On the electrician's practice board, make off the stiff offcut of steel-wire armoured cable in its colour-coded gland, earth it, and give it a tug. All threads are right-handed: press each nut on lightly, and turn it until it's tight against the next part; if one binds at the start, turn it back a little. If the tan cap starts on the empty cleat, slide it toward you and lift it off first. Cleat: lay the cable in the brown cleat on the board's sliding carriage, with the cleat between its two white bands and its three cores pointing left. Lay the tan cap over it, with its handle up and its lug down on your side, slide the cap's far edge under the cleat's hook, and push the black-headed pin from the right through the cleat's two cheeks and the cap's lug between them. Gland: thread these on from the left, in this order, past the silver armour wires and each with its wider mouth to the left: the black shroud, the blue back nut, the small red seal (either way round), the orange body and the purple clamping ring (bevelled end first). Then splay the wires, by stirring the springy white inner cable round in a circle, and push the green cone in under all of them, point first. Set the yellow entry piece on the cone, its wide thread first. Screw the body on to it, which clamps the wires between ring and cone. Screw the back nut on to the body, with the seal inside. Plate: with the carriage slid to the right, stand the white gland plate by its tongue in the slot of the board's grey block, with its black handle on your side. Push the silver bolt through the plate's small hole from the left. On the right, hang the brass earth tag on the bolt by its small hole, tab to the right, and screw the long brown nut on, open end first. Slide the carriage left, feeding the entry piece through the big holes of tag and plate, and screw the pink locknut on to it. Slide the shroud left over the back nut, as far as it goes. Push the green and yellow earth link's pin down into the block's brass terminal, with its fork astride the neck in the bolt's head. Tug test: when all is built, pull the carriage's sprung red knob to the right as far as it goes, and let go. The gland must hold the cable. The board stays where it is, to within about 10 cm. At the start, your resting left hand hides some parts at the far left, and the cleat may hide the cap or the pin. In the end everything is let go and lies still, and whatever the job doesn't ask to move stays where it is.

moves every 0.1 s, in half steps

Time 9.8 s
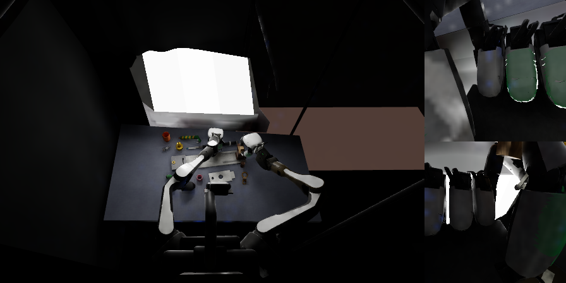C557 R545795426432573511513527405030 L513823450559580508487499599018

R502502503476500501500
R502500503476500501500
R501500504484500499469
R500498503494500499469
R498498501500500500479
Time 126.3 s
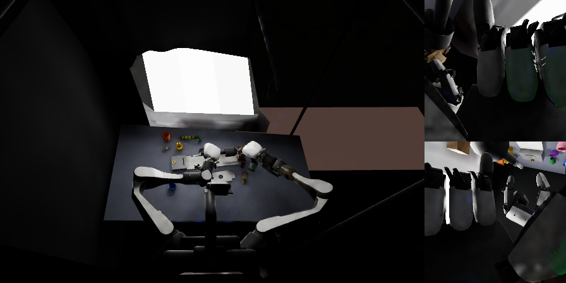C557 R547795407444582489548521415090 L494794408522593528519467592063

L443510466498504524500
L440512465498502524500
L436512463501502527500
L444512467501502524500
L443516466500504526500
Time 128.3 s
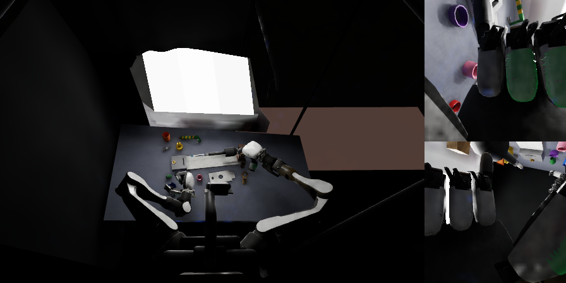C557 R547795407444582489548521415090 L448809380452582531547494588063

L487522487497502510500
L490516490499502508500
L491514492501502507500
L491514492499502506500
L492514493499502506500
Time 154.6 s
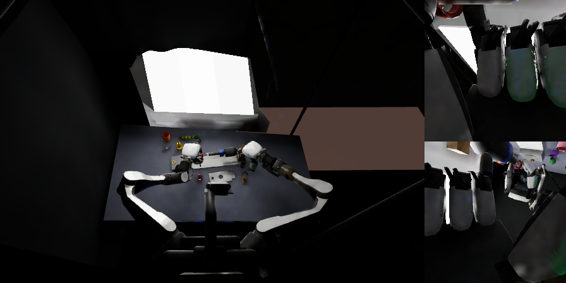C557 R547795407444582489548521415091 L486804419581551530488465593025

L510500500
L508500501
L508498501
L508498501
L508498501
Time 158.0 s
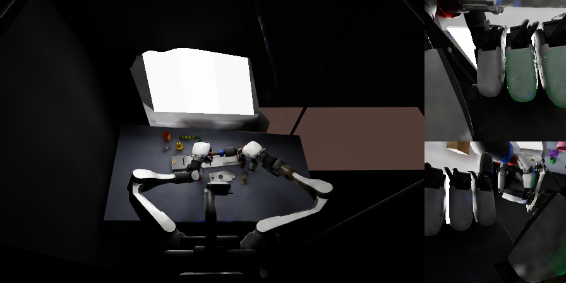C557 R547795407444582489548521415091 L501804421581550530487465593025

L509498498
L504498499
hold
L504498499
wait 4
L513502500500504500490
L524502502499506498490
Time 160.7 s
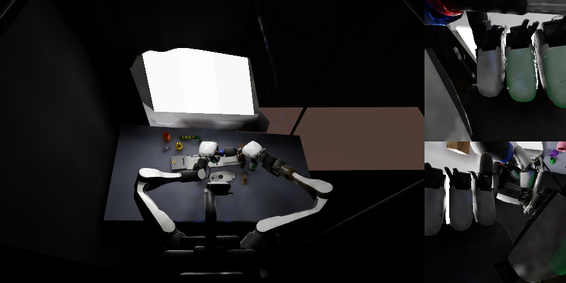C557 R547795407444582489548521415091 L510804422582549528489466593037

L496502501500500500508
L497502500501500502506
L496502501501500502505
hold
hold
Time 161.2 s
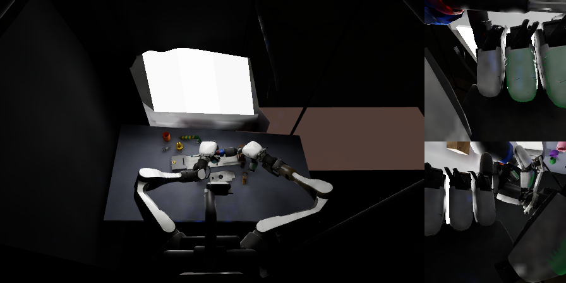C557 R547795407444582489548521415091 L510803422582549528490465593040

L493466508499500516506
L487430515499502531506
L475414530500504530508
L458422540502502526507
L451450535502500522506
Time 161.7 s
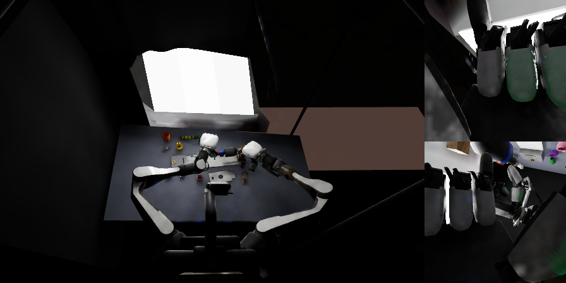C557 R547795407444582489548521415091 L505792426568569525502465593043

L444466536499500521507
L437474539500500526506
L441478535500500523506
L437480536500500523507
L433484537500500526507
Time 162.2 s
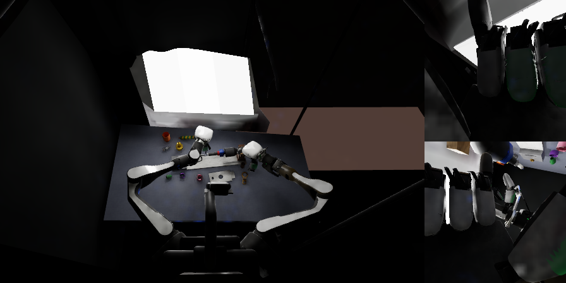C557 R547795407444582489548521415091 L491788433550584523512467594047

L440486534500500523506
L439490535500500523507
L434494536500500526506
L442496533500500523506
L439496532500500523507
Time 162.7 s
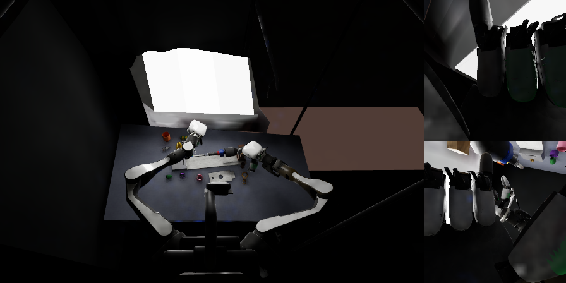C557 R547795407444582489548521415091 L477787441530593523521471593050

L435500533499500528507
L441502531500500523506
L441506531500498523507
L435510530498500527506
L442510527498500524506
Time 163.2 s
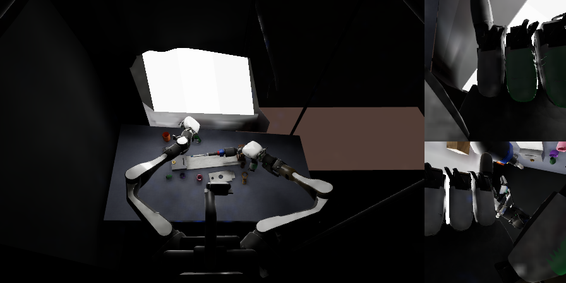C557 R547795407444582489548521415091 L463788448509597522527476593054

L442514527498500524506
L438518528499502528505
L446518525498502524505
L444522523497500525500
L440526524499502528500
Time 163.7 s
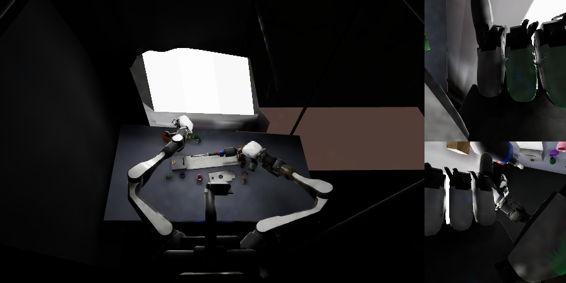C557 R547795407444582489548521415091 L447791454485596522534484593056

L448526520498502524500
L445532517498502527500
L448534518498500527500
L451536515498502527500
L472524509499502516500
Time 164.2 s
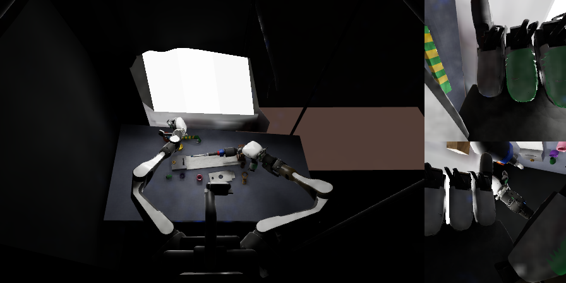C557 R547795407444582489548521415091 L435798458465591521537493592056

L482524506500502513500
L482524503498502514500
L482524503498502514500
L486522501499500511500
L487518503499500508500
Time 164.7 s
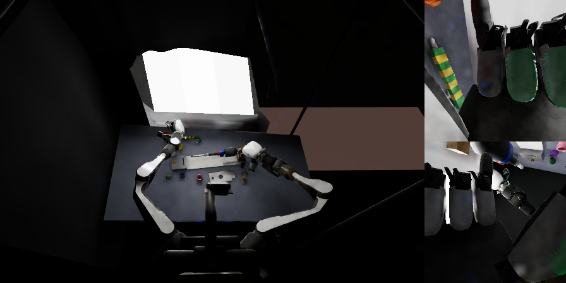C557 R547795407444582489548521415091 L430802459457588521539497592056

L491516502499500506500
L491514502501502507500
L491512502499502508500
L488514501499502508500
L494510502
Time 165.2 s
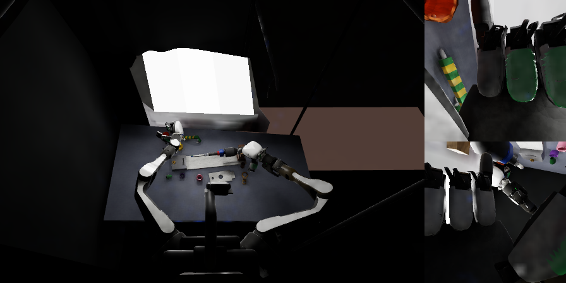C557 R547795407444582489548521415091 L428805460453586521539499592056

L497504500
L501502502
hold
hold
hold
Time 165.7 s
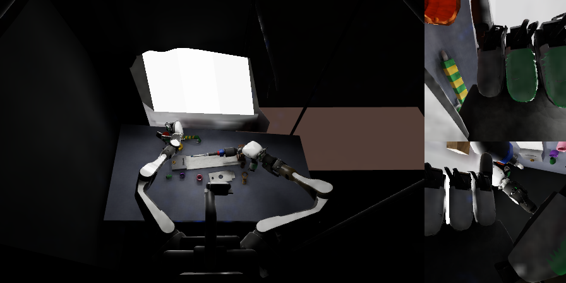C557 R547795407444582489548521415091 L428806460452585521540500592056

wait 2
L500512500500496500500
L500522500500492500500
L503526500498492501500
L507518499
L508516501
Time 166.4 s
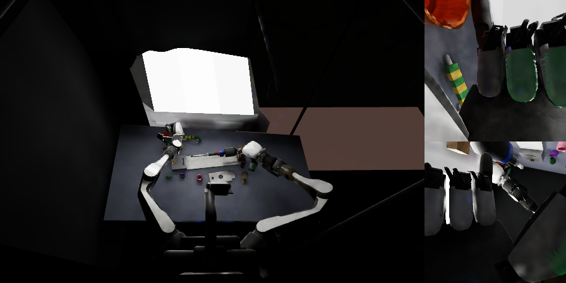C557 R547795407444582489548521415091 L428809460451585519536500593056

L504516499
L500516500
L499518498
L500518500
L502512499500502500460
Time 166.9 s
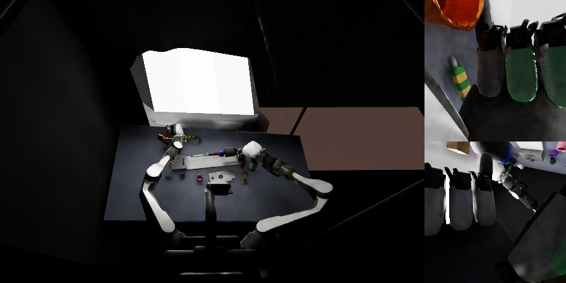C557 R547795407444582489548521415091 L428813460451585519535500594056

L502506499500500500460
L500500500500500500460
L500500500500500500460
L500500500500500500460
L500500500500500500460
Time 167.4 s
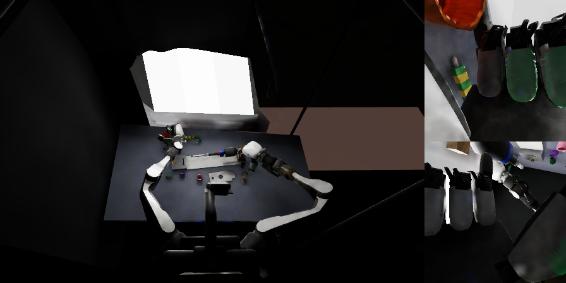C557 R547795407444582489548521415091 L428813460451585519536500593044

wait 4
L500482487501498484490
L502466476503498468490
L498458461502498458490
L486452455503496462490
L478456449503494462490
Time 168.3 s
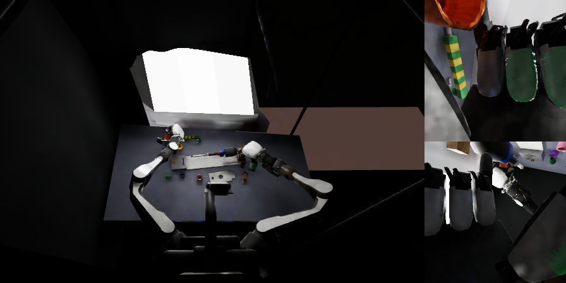C557 R547795407444582489548521415091 L432809452478596518533489594044

L481462446505496464490
L484468444505498464490
L486472443503496465490
L486476443503496468490
L490478445504496466490
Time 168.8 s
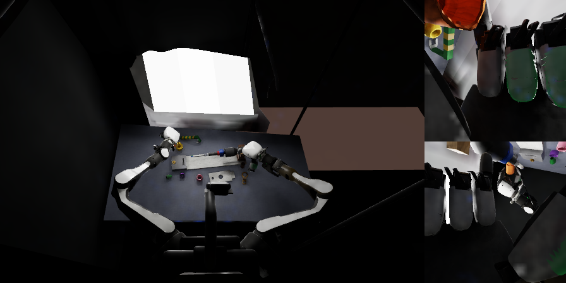C557 R547795407444582489548521415091 L435804439514597520523477594044

L494482444504498466490
L494484444504498466490
L497488444504496469490
L500490444504496469490
L510494447503496465490
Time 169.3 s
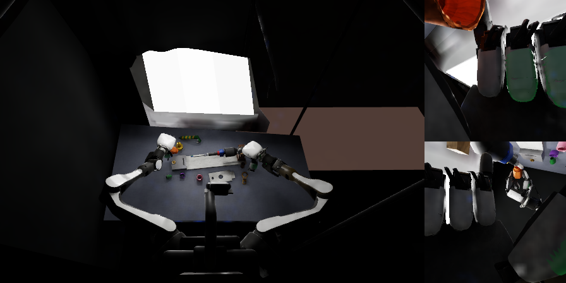C557 R547795407444582489548521415091 L438802428543587523512469594044

L514496449503498465490
L520500454504498466490
L528504458504498466490
L518504474502498480490
L521508481502500483490
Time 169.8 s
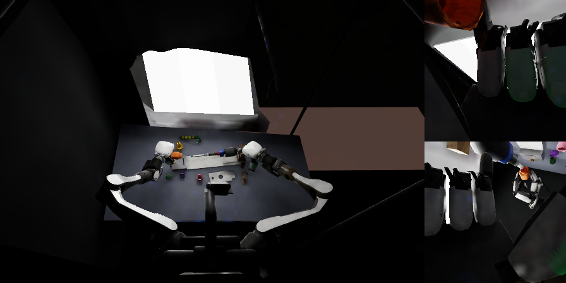C557 R547795407444582489548521415091 L445802418566570525500466594044

L527506486500498477490
L529508485503498478490
L521510488500500487490
L519510492500502490490
L519506498500500487490
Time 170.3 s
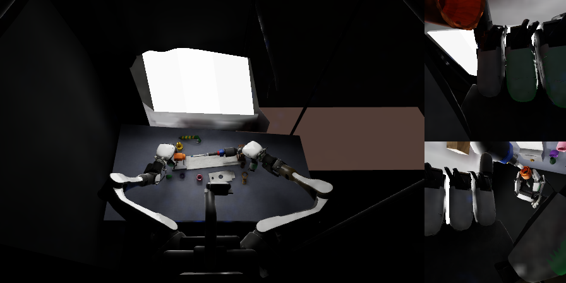C557 R547795407444582489548521415091 L450803415577558527494465594044

L517506499502500486490
L516506498501500489490
L514508499501498492490
L516506501501498489490
L516506501501500489490
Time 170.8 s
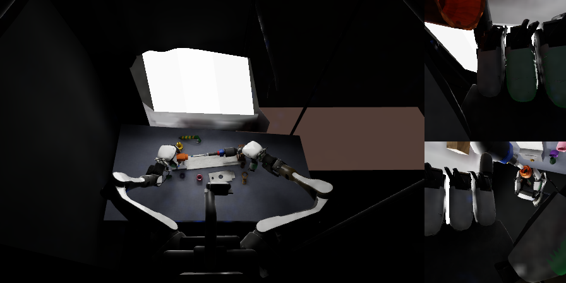C557 R547795407444582489548521415092 L454804415582550528489465593044

L507504499
hold
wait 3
L510502503499500498490
L519504505500498497490
L538504506
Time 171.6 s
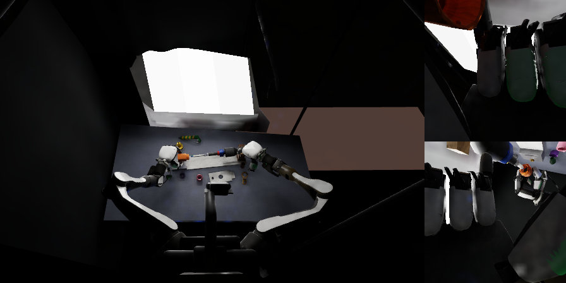C557 R547795407444582489548521415092 L456805416582549529488465593044

L555500505
L572496508
L583496506498502494490
L592494507498502494490
L591496506498502494490
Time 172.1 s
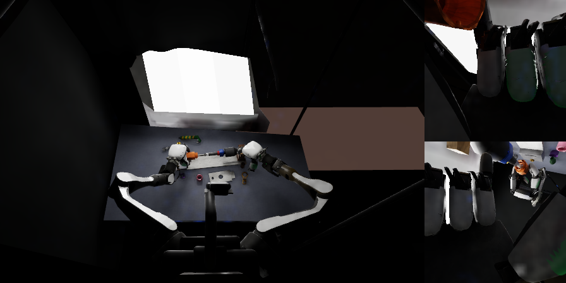C557 R547795407444582489548521415092 L470804419582550530487465593044

L567494501499504493490
L547498499499504496490
L530500500
L523498500
L518496501
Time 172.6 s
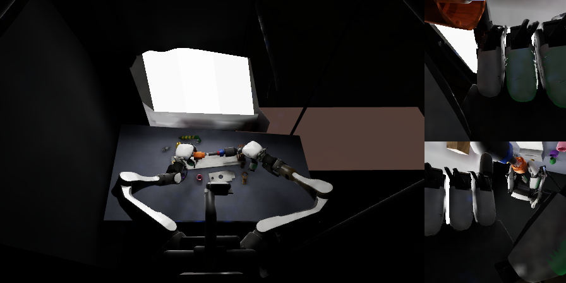C557 R547795407444582489548521415092 L479804419583548528488465593044

L514498502
L511498501
L511500501
L511500501
L511498501
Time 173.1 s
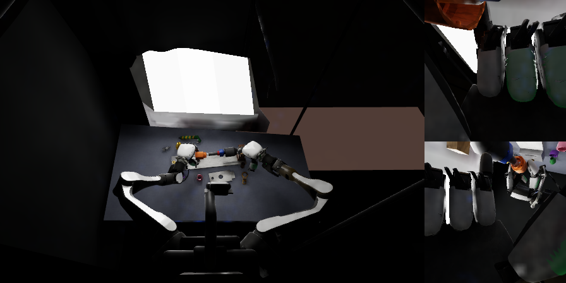C557 R547795407444582489548521415092 L481804419583548528488466593044

L511498501
L511498501
L514498502
L518498501
L520500500
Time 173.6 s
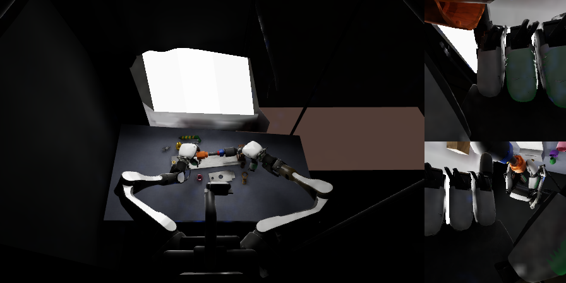C557 R547795407444582489548521415092 L483804419583548528488465593044

L521500501
L521500501
L517498499
L517498499
L517498502
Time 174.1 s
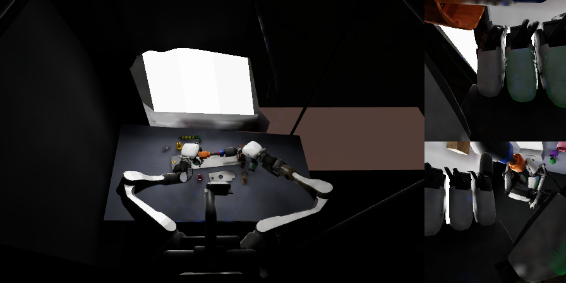C557 R547795407444582489548521415092 L486804419583548528488466593044

L514498502
L516498501
L516498501
L513498500
L510500500
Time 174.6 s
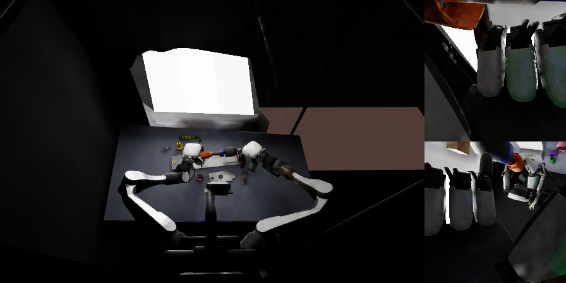C557 R547795407444582489548521415092 L489804420583548529488465593044

L504500499
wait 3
L518498501500498497490
L531498501
L532498498
L530498500
